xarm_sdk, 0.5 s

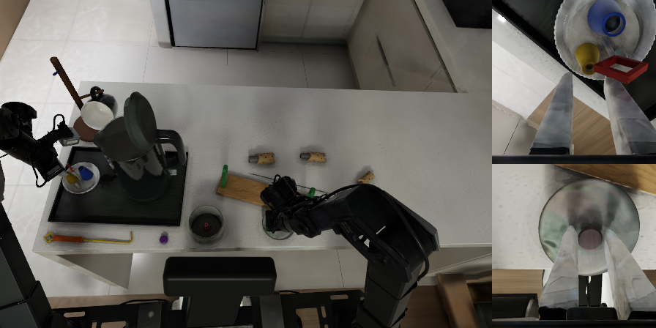R 272 -176 52, 31 1 -95, 2 -100 -1, 22. L 405 428 75, 13 -13 -98, -76 -65 -1, 25. Camera -5 -3 871, 48 -9 -87, -2 -100 9
right.set_servo_cartesian([271.8, -176.5, 51.5, -179.5, -17.9, 1.1])
right.set_gripper_position(189)
left.set_servo_cartesian([405.2, 428.4, 75.3, -179.2, -10.3, -49.4])
left.set_gripper_position(220)

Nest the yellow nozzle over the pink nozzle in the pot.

right.set_servo_cartesian([271.7, -176.6, 51.5, -179.5, -17.8, 1.1])
right.set_gripper_position(82)
left.set_servo_cartesian([406.8, 424.6, 55.4, -179.6, -10.3, -49.3])
left.set_gripper_position(228)
